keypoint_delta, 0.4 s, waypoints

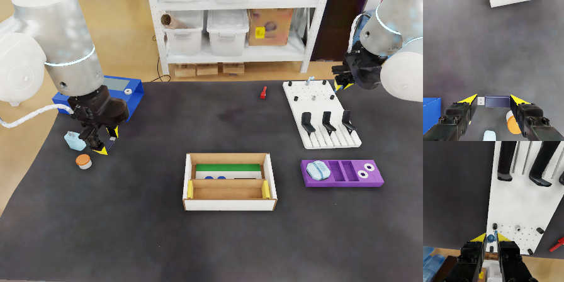R 397 524 701, -6 94 32, -99 -1 -17, 18. L -285 544 483, 1 100 -2, -21 -2 -98, 57. Camera 595, -1 75 67, 100 1 0

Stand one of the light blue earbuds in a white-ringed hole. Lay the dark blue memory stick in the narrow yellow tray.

R502467433499499501507499506 L526455490517502513483500496
